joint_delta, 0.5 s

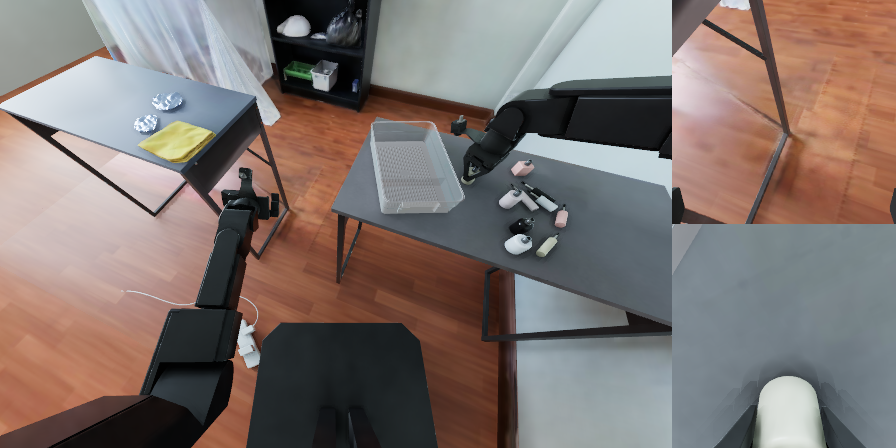R joints -84 46 113 -73 -88 11 63, 608 -328 25, 0 -1 -100, 63 -77 0, 29. L joints 6 -8 -1 86 1 1 -34, 610 259 -72, 85 7 -52, 1 -99 -13, 99. Torso joints 120. Base. Camera 218 25 439, 50 0 -87, 0 -100 1

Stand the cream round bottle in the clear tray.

R459500494500471524567493 B500500500
